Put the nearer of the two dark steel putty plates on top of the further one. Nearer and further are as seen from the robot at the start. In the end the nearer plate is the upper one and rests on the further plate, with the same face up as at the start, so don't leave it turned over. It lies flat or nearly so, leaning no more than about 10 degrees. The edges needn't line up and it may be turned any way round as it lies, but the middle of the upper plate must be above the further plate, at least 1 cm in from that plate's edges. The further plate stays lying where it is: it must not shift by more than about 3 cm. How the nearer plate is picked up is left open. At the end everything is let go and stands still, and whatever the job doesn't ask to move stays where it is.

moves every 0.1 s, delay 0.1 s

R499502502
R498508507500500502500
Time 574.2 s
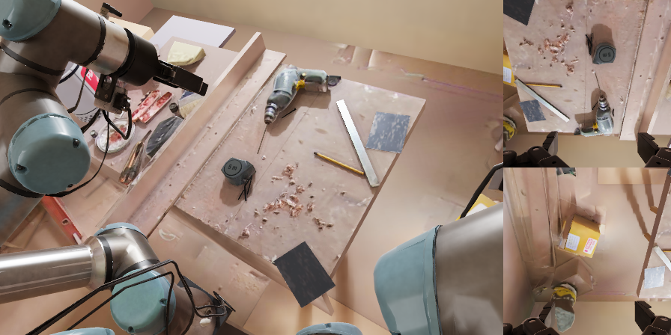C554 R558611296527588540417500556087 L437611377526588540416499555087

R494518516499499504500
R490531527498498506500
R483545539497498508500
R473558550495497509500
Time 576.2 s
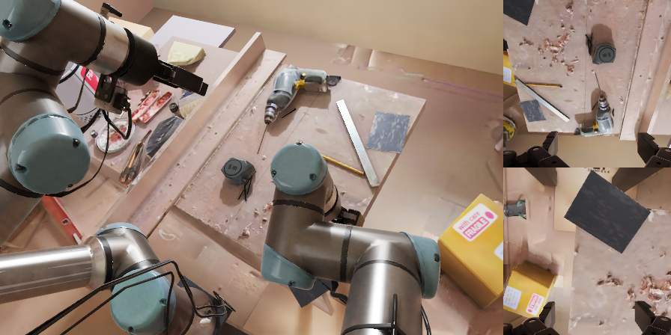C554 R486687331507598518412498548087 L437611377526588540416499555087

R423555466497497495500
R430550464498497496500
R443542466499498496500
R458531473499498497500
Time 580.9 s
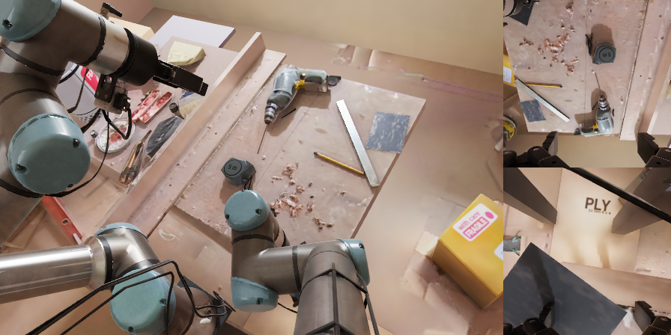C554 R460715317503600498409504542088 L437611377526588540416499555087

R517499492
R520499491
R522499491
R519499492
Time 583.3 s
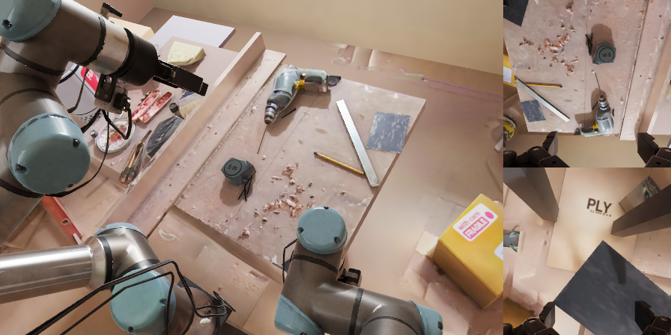C554 R482711308490599504408490537088 L437611377526588540416499555087

R507500497
R505500498504500509500
R504500498506500516500
R503500499509500523500
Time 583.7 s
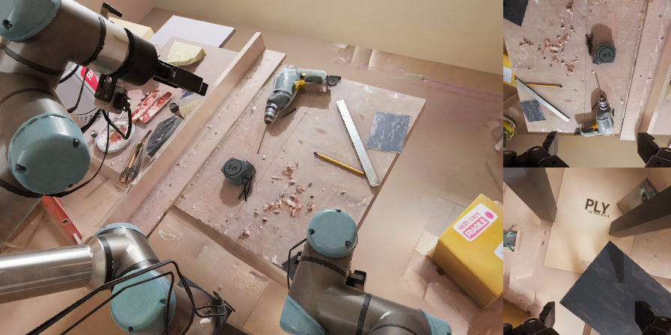C554 R484712307483598506408482536088 L437611377526588540416499555087

R502500500511500528500
R501499500512500530500
R501499501513500531500
R501499501513501532500
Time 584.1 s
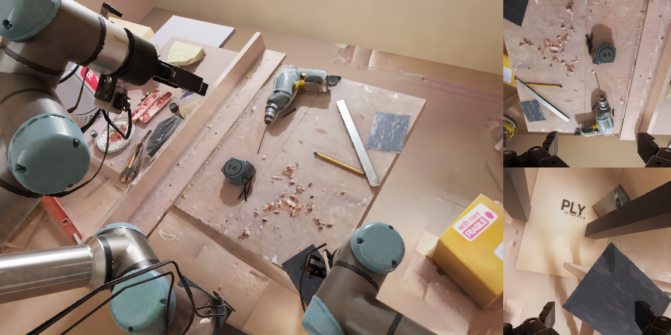C554 R484712307463592513414461533088 L437611377526588540416499555087

R501499501513501532500
R502498501513501532500
R502498501513501532500
R502498501513501532500
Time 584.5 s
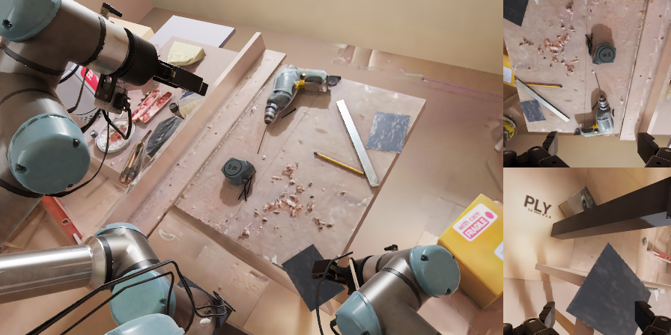C554 R484712306440577522428436528088 L437611377526588540416499555087

R503497502513501532500
R503497501513501532486
R503497501513501532486
R503497501513501532473
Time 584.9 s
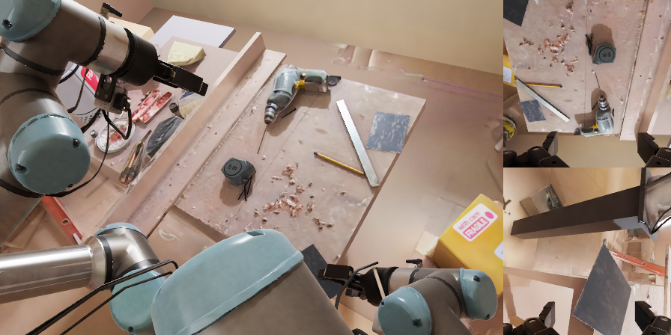C554 R484712307420552530451415519083 L437611377526588540416499555087

R503498501513501532473
R503498501513501532470
R503498501513501532474
R502498501512501532471
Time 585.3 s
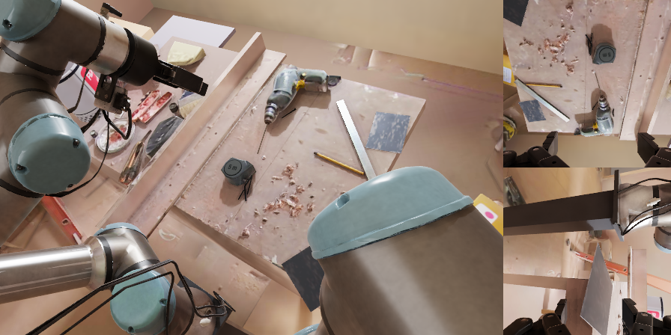C554 R485711307411529534473404511060 L437611377526588540416499555087

R502498501512500532474
R502499500509500524484
R502499500507500516488
R502500500504501509500
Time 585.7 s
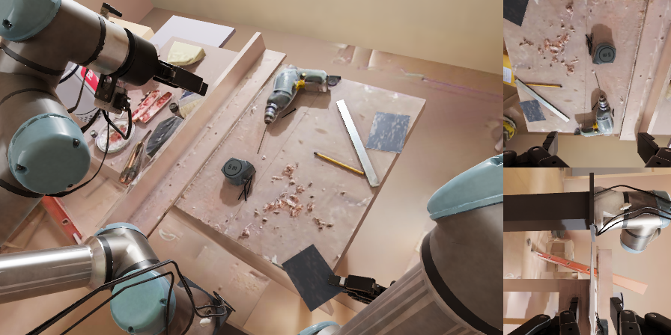C554 R485711307407504536496400502035 L437611377526588540416499555087

R502500500502501504500
hold
hold
hold
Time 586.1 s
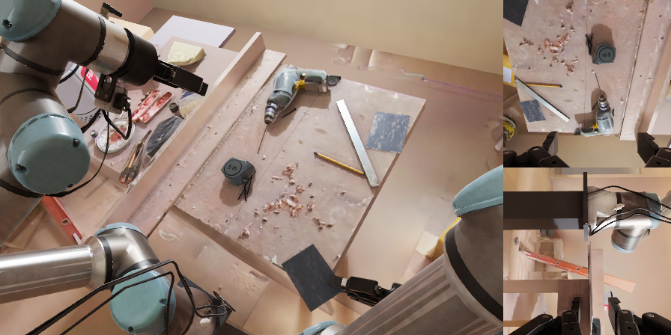C554 R485711307407500537500400500035 L437611377526588540416499555087

hold
hold
R501499501500500500465
R500499500500500500465
R500499500500500500465
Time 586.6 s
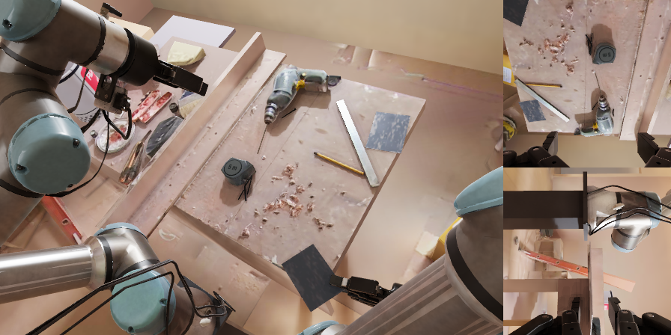C554 R485711307407500537500400500035 L437611377526588540416499555087

hold
R500498500500499500476
R500497500500499500491
R498492502
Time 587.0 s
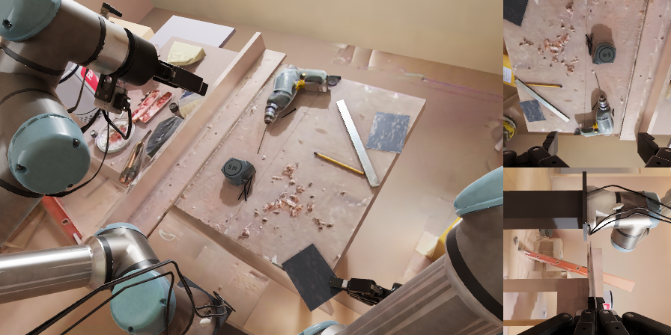C554 R485710307407500537500400500003 L437611377526588540416499555087

R497488505
R495485508499499498500
R493483511499498496497
R492483512498497494497
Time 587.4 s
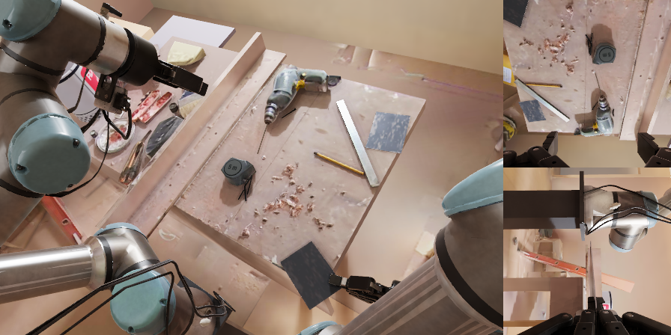C554 R485708308407501536499400500003 L437611377526588540416499555087

R491482513497496492497
R490482513497495491497
R490482513497495491497
R492485511498496492497
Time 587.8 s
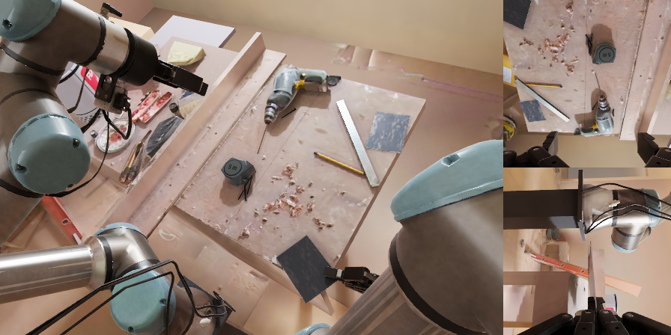C554 R483703311406508533493400503003 L437611377526588540416499555087

R493485511498496492497
R493484511498496492497
R493483511497496492497
R492482512497496491497
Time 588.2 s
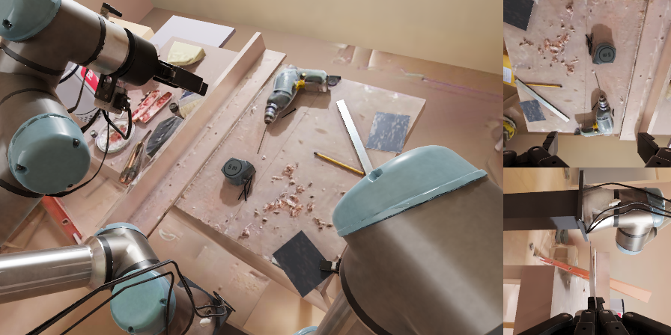C554 R481700314406515530486401504003 L437611377526588540416499555087

R492481512497496491497
R492481512498496491497
R492482511498496492497
R494487508499497494497
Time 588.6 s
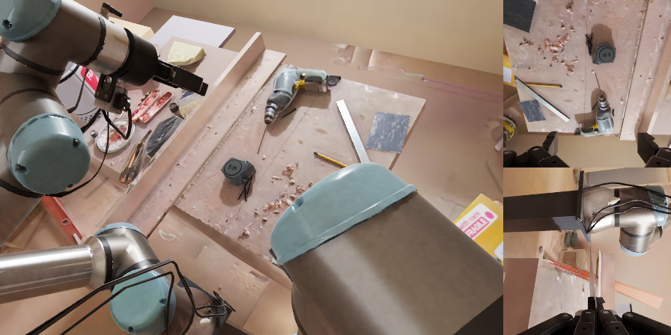C554 R479695317406522526479402506003 L437611377526588540416499555087

R496491506499498496497
R498495503
R499498502
hold
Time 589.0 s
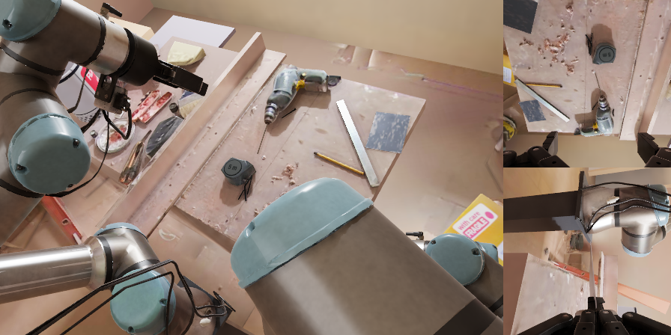C554 R479693318406525524476403506003 L437611377526588540416499555087

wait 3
R503499504
R514499514500501499497
R529499531500502499497
R548499550499504499497
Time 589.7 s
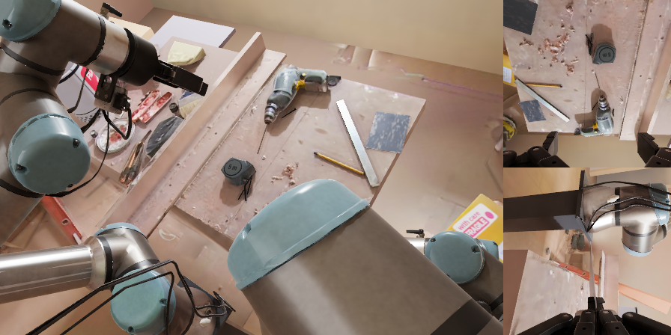C554 R482693321407526525475404507003 L437611377526588540416499555087

R566499569499506499497
R581500587499508499497
R592501602499509499497
R573501582499507500497
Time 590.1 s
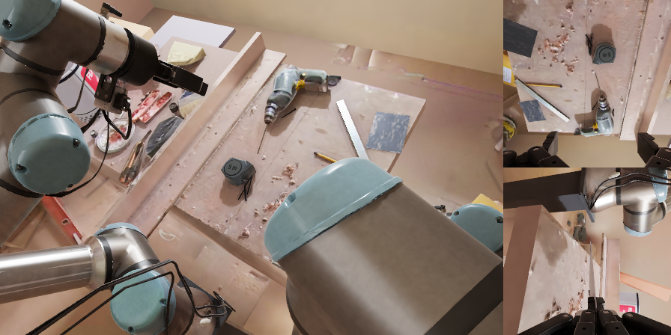C554 R500693340409528530474404509003 L437611377526588540416499555087

R576502589499508500497
R577503594500508500497
R583504604500509500497
R565504583500507500497
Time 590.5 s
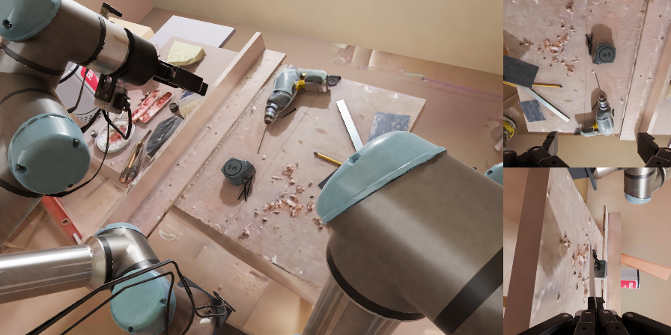C554 R517693360411528535474404510003 L437611377526588540416499555087

R564505585500507501497
R560506583500507501497
R559507584501507502497
R554507580501507502497
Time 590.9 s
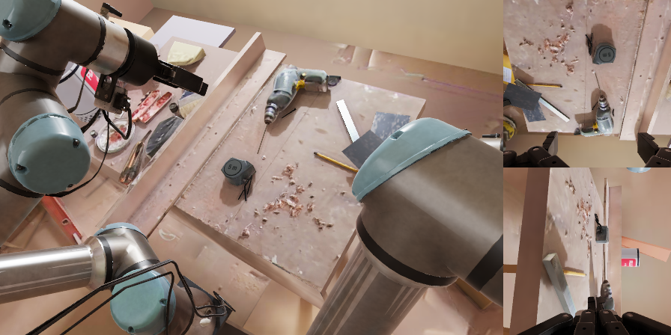C554 R533694380413528541475404512003 L437611377526588540416499555087

R545507568501506502497
R533506551500505502497
R521504533500503501497
R511503518
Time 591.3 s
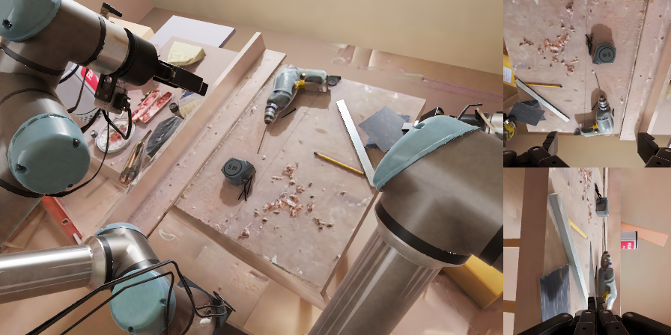C554 R543695396415526545477403512003 L437611377526588540416499555087

R505502509
R502502504
R501502502
R501502500
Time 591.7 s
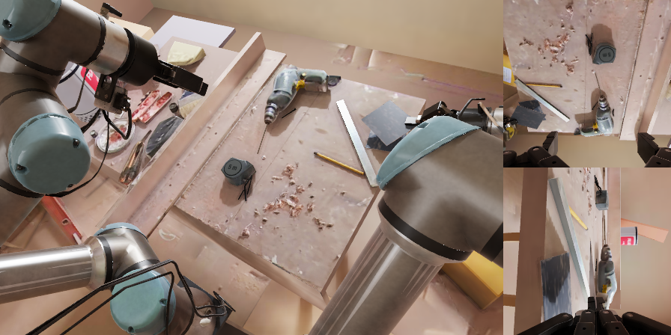C554 R545695398415526546477403512003 L437611377526588540416499555087

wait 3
R500507500
R501513501
R501518502
R501516502
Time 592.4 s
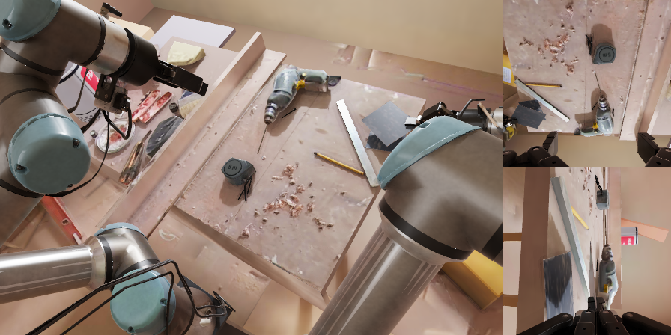C554 R545697398415526546477403513003 L437611377526588540416499555087

R501515501
R501514501
R500512501500500500514
R500510500500500500510
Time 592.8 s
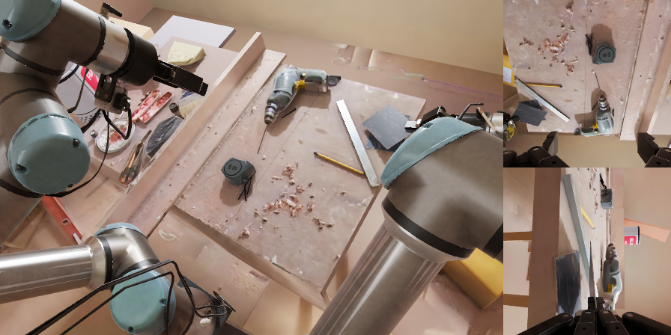C554 R545701398415526546477403512003 L437611377526588540416499555087

R497510502497500494527
R494509503494500488527
R493509503490500481525
R493507503487500475522
